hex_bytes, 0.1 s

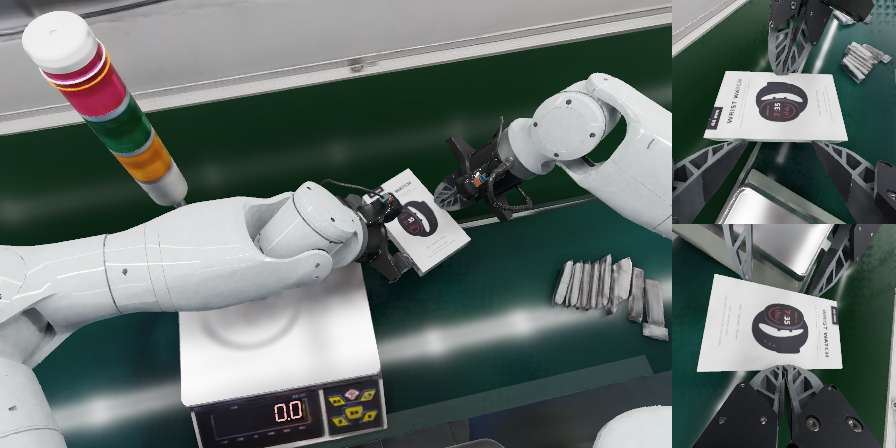R 178 655 343, -47 88 0, -54 -29 79, 0. L 85 662 278, 49 81 32, 57 -1 -82, 79. Camera 782, 0 91 42, 100 0 0

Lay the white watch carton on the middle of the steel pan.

8477EE7F582881981CFFF7DE8197C37EB7FC80E000
